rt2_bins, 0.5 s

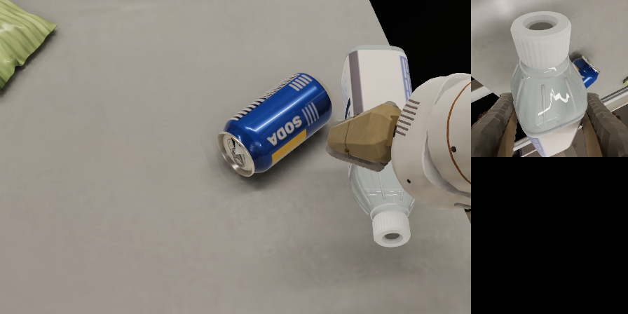R 539 -199 122, 56 18 -81, 23 91 36, 71. Camera 158 -2 666, 59 -10 -80, -17 -99 0

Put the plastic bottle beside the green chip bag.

0 128 129 128 128 128 128 210
